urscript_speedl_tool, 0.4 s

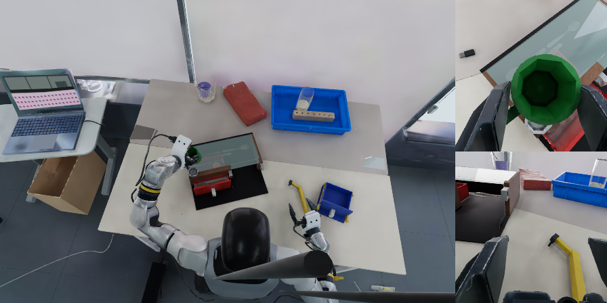R 282 1001 318, -29 9 95, 95 -8 30, 64. L -123 889 471, 38 67 64, 88 -4 -48, 50. Camera 1093, 1 88 48, 100 -1 0

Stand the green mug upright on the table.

speedl(in_tool([-0.053, 0.043, -0.102, -0.06, -0.35, 0.32]), a=5) # right
rq_move(53) # right
speedl(in_tool([-0.055, -0.131, 0.007, 0.21, -0.18, -0.22]), a=5) # left
rq_move(131) # left
